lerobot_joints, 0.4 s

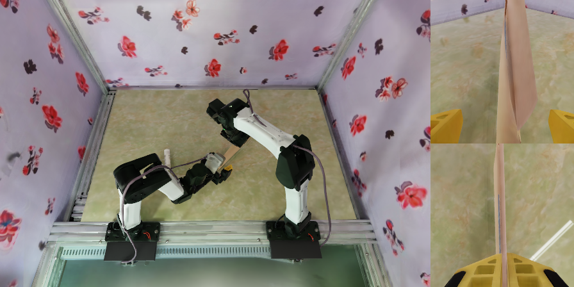R joints 41 112 102 -79 20 84, 323 -102 156, 23 -24 -94, -69 -72 2, 1. L joints -57 109 29 64 -14 -4, 265 -42 78, 70 -66 -27, -69 -73 0, 66. Camera -175 -1 960, 51 -1 -86, -1 -100 0
{"right_j1.pos": 40.9, "right_j2.pos": 111.9, "right_j3.pos": 102.4, "right_j4.pos": -79.0, "right_j5.pos": 19.9, "right_j6.pos": 83.8, "right_grip.pos": 2, "left_j1.pos": -57.4, "left_j2.pos": 108.7, "left_j3.pos": 29.1, "left_j4.pos": 63.6, "left_j5.pos": -13.6, "left_j6.pos": -4.1, "left_grip.pos": 71}

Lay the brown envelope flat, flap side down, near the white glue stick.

{"right_j1.pos": 40.9, "right_j2.pos": 111.9, "right_j3.pos": 102.4, "right_j4.pos": -78.9, "right_j5.pos": 19.9, "right_j6.pos": 83.8, "right_grip.pos": 0, "left_j1.pos": -57.3, "left_j2.pos": 108.8, "left_j3.pos": 29.2, "left_j4.pos": 63.5, "left_j5.pos": -13.4, "left_j6.pos": -3.9, "left_grip.pos": 66}
